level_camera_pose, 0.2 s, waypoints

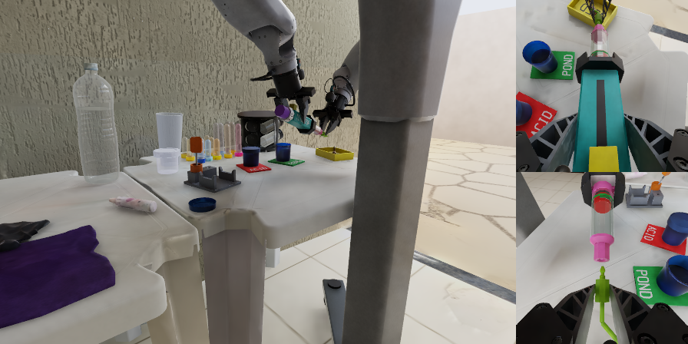R 223 147 1028, -43 66 -61, -80 3 60, 13. L 108 94 877, 27 90 33, 80 -2 -60, 40. Camera 254, 0 27 96, 100 1 0
R556537507457566439420503560013 L527524469527590533580498440040

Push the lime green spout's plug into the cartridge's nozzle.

R555536505457566439420503560000 L527524469527591533580498440000
